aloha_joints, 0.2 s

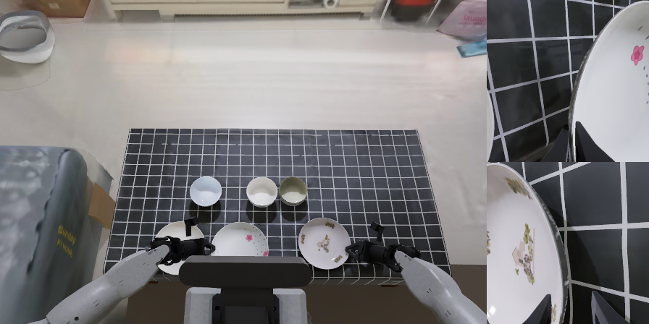R joints 27 -66 13 100 -96 -37 9, 359 -363 33, 30 61 -73, -7 -75 -66, 29. L joints -7 57 -34 -120 104 35 -23, 344 121 97, 21 -65 -73, -8 -76 65, 5. Camera 61 -8 1307, 45 2 -89, 1 -100 -2
[-0.127, 0.991, -0.600, -2.101, 1.808, 0.611, -0.408, 0.06, 0.472, -1.150, 0.219, 1.752, -1.675, -0.645, 0.154, 0.33]

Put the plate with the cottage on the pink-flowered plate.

[-0.159, 1.073, -0.564, -2.085, 1.811, 0.615, -0.339, 0.00, 0.440, -1.134, 0.227, 1.741, -1.667, -0.646, 0.146, 0.33]
